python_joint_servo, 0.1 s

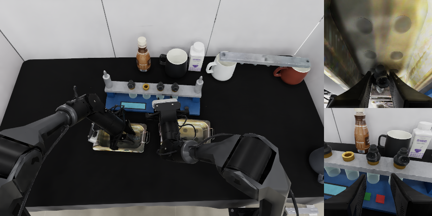R joints 49 115 -53 62 -55 -33, 404 -62 85, 96 3 -29, 4 -100 4, 38. L joints -23 111 -69 -37 54 -80, 297 68 23, -15 -49 -86, 98 -18 -7, 27. Camera -1 -10 755, 49 -5 -87, -7 -100 2
right.servo_j([0.862, 2.008, -0.920, 1.083, -0.963, -0.568])
right.gripper.move(0.038)
left.servo_j([-0.400, 1.935, -1.196, -0.653, 0.935, -1.393])
left.gripper.move(0.027)

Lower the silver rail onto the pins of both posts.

right.servo_j([0.884, 1.863, -0.808, 1.076, -1.054, -0.744])
right.gripper.move(0.039)
left.servo_j([-0.432, 1.843, -1.253, -0.536, 0.982, -1.501])
left.gripper.move(0.000)
